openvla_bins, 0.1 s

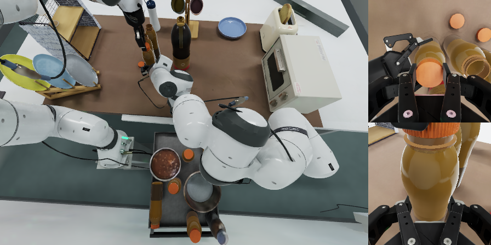R -191 -339 761, -39 -62 68, 90 -42 13, 59. L -194 -372 642, -1 33 94, -14 -94 32, 41. Camera 702, 0 -32 -95

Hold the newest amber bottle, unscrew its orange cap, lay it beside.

128 128 128 128 128 128 54 128 127 125 128 128 128 4
